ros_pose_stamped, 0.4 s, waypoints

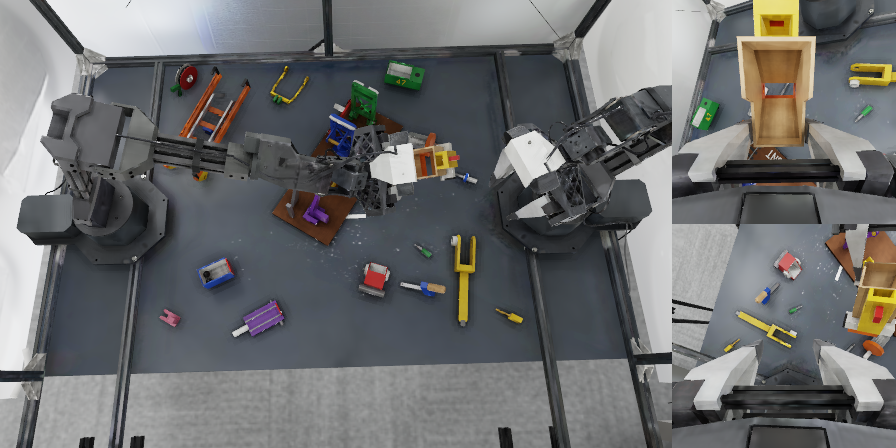R -72 -277 300, -18 46 -87, 94 35 0, 53. L 26 -123 208, 34 -69 -65, -93 -12 -36, 51. Camera -319 -13 968, 30 1 -95, -2 -100 -1
right_pose: {position: {x: -0.0718, y: -0.2767, z: 0.2996}, orientation: {x: -0.549, y: -0.795, z: -0.146, w: 0.211}}
right_gripper: {position: 0.0535}
left_pose: {position: {x: 0.0255, y: -0.1233, z: 0.2083}, orientation: {x: 0.631, y: -0.651, z: 0.401, w: 0.130}}
left_gripper: {position: 0.0510}

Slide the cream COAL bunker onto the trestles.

right_pose: {position: {x: -0.0716, y: -0.2767, z: 0.2995}, orientation: {x: -0.549, y: -0.795, z: -0.146, w: 0.211}}
right_gripper: {position: 0.0531}
left_pose: {position: {x: 0.0786, y: -0.1299, z: 0.1945}, orientation: {x: 0.809, y: -0.489, z: 0.314, w: 0.084}}
left_gripper: {position: 0.0103}
